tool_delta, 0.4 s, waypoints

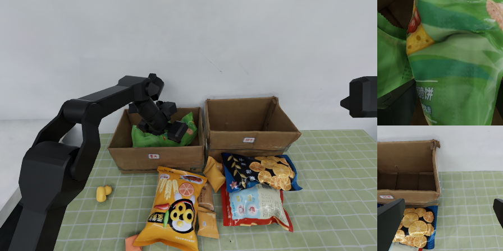R 348 206 277, 1 67 74, 100 -1 -1, 86. L -70 462 424, 37 92 9, 79 -26 -56, 63. Camera 570, -1 68 73, 100 2 0

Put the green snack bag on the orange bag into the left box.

L500501498500500500499
